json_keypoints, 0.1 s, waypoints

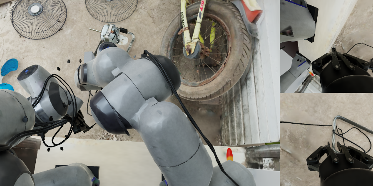R 493 152 42, 2 17 -99, 100 3 3, 35. L 205 183 235, -35 -32 -88, 84 31 -45, 4. Camera 101 -35 1141, 27 1 -96, 4 -100 0
{"right": {"points": [489.9, 131.5, 160.3, 465.1, 151.0, 41.3, 520.4, 152.9, 43.0]}, "left": {"points": [247.3, 221.3, 340.5, 214.9, 186.9, 229.6, 194.7, 179.5, 240.4]}}

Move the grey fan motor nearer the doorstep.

{"right": {"points": [498.1, 134.9, 159.2, 472.4, 155.7, 40.5, 527.9, 156.1, 41.6]}, "left": {"points": [247.7, 218.5, 342.0, 215.1, 184.4, 231.2, 197.7, 178.2, 240.1]}}
